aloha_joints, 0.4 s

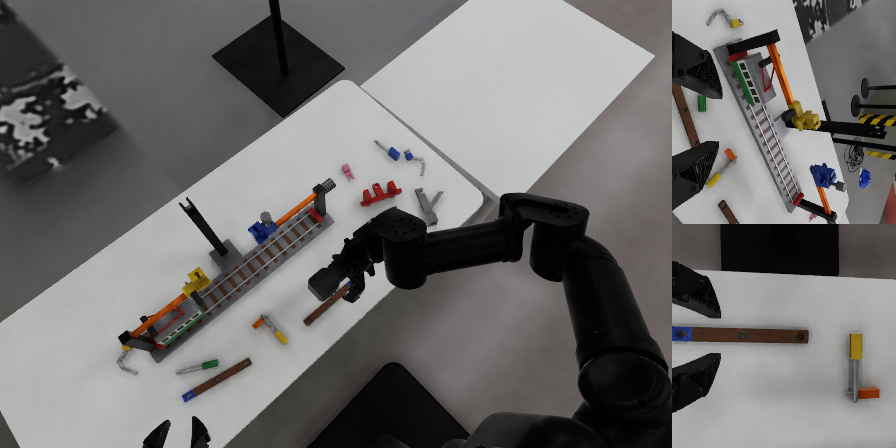R joints 140 -129 -115 -111 3 52 63, 414 -170 62, 3 27 -96, 100 -3 2, 35. L joints -42 104 -70 -142 81 10 8, 394 227 270, 67 -49 -56, -59 -81 1, 38. Camera 242 6 1053, 28 -27 -92, -69 -72 0
[-0.732, 1.810, -1.230, -2.485, 1.417, 0.171, 0.139, 0.45, 2.450, -2.259, -2.010, -1.945, 0.059, 0.908, 1.105, 0.41]

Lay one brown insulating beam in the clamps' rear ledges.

[-0.732, 1.810, -1.230, -2.485, 1.417, 0.171, 0.139, 0.45, 2.461, -2.268, -2.008, -1.928, 0.059, 0.895, 1.093, 0.43]
